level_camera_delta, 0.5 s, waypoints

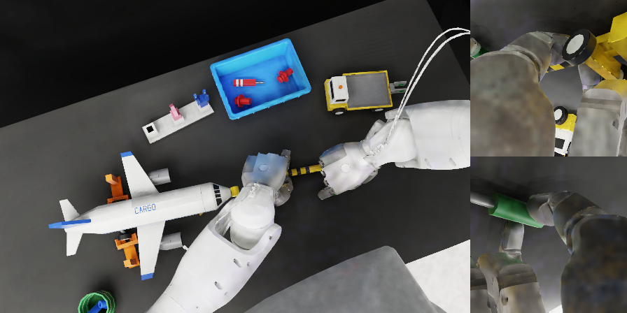R 222 986 132, 1 100 -8, 99 1 17, 12, tips -38 -89 192, -36 -106 191, -19 -80 96, 0 -82 92, 20 -87 81. L 117 988 165, 35 94 6, -18 0 98, 11, tips -39 91 191, -38 109 193, -17 78 100, 1 80 93, 21 83 84. Camera 998, 0 98 20, 100 0 0

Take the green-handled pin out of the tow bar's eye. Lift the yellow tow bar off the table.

R502500493500501500488l500500500 L500500500500500500489i500500500m500500500
